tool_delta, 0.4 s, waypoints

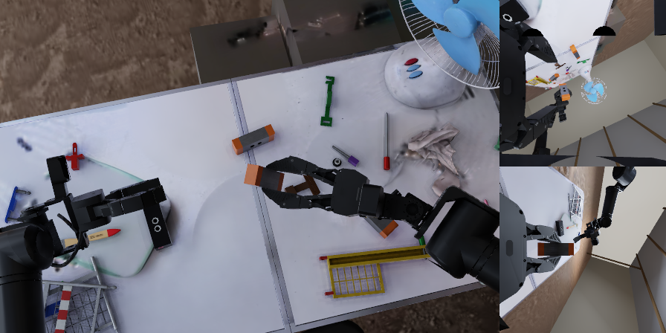R 40 919 301, -93 25 26, 19 -26 95, 36. L -147 925 292, 94 8 34, 23 -88 -41, 107. Camera 1112, 0 94 34, 100 0 0

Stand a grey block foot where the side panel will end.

R541500555481528508464 L517525514490517474499
